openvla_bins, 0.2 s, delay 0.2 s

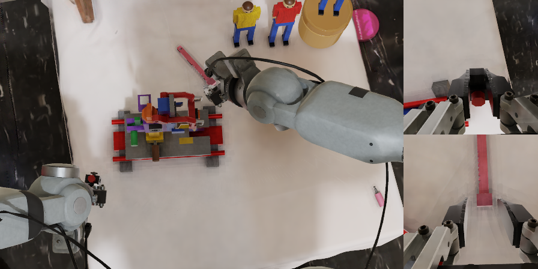R 24 -109 1405, -31 -13 94, 77 -62 17, 35. L -221 109 1312, 1 -2 100, -100 -7 1, 16. Camera 1359, 0 -24 -97

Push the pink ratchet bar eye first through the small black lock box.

128 128 128 128 127 127 0 128 128 128 128 128 128 0
